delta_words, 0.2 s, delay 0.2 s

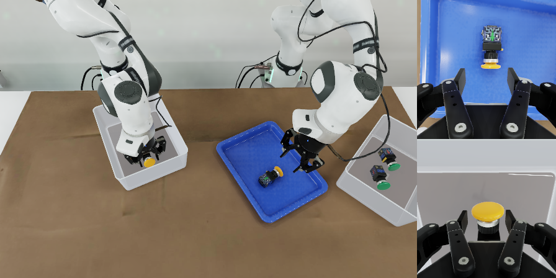R -194 850 495, 0 100 0, -90 0 -44, 58. L 271 759 439, -25 97 -2, -56 -13 82, 58. Camera 874, 2 82 57, 100 -2 0

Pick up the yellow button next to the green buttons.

R open 1 L left 1 down 9 near 11 tipnear 1 cw 2 open 1
